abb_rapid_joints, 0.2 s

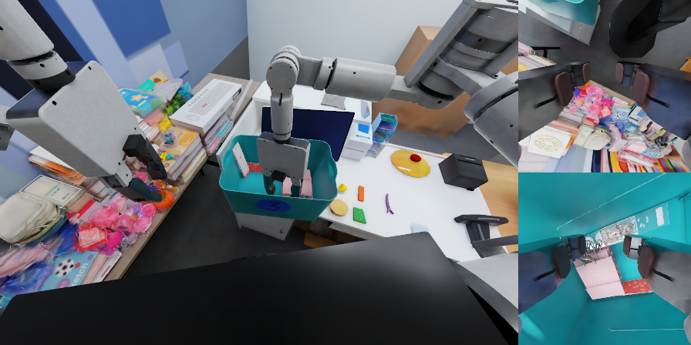R joints 4 87 2 -71 99 101 -76, 363 -149 128, -14 -8 -99, 60 79 -15, 84. L joints -22 79 -33 -97 -120 121 -10, 331 233 345, 0 1 -100, -100 4 0, 60. Torso joints 265. Base. Head -9 54. Camera 62 -10 741, 57 -8 -82, -14 -99 0
T_ROB_R: MoveAbsJ [3.6,87.1,1.6,-70.5,98.6,100.7,-76.0], vmax, fine, tool0;
T_ROB_R: g_MoveTo 83.9;
T_ROB_L: MoveAbsJ [-21.7,78.7,-32.5,-96.8,-120.2,121.2,-9.8], vmax, fine, tool0;
T_ROB_L: g_MoveTo 60.4;
Set_torso [264.5];
Set_base [0.0,0.0,0.0];
Set_head [-8.6,54.4];

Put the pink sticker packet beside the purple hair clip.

T_ROB_R: MoveAbsJ [2.0,87.9,0.7,-69.7,97.4,99.3,-76.0], vmax, fine, tool0;
T_ROB_L: g_MoveTo 59.7;
Set_head [-8.5,54.3];
